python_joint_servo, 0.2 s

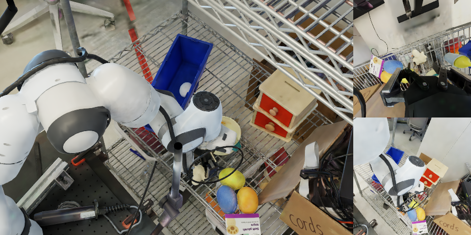R joints -13 33 1 -120 -6 154 7, 566 -119 77, 0 -3 -100, 25 97 -3, 74. Camera 84 -610 1439, 33 42 -85, 79 -61 0
arm.servo_j([-0.222, 0.584, 0.014, -2.092, -0.099, 2.679, 0.127])
arm.gripper.move(0.074)

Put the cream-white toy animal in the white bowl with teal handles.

arm.servo_j([-0.218, 0.677, 0.006, -2.054, -0.101, 2.733, 0.131])
arm.gripper.move(0.075)
